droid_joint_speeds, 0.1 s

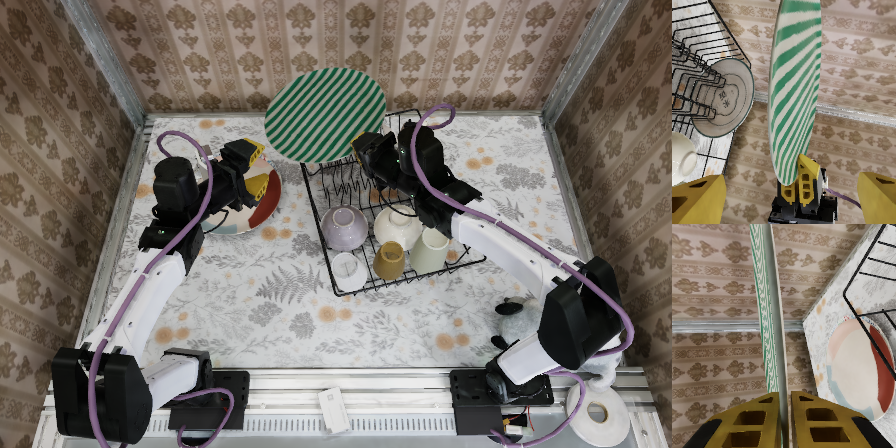R joints 34 88 69 1 -4 81, 400 -14 303, 75 59 -30, -15 -29 -95, 2. L joints -7 65 46 7 34 -92, 356 167 302, 74 -65 -18, 23 0 97, 63. Camera -164 24 992, 49 0 -87, 0 -100 0

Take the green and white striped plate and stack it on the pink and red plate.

[0.00, 0.01, 0.00, 0.00, -0.02, 0.00, 1.00, 0.00, 0.00, 0.00, 0.00, 0.01, 0.00, 0.31]
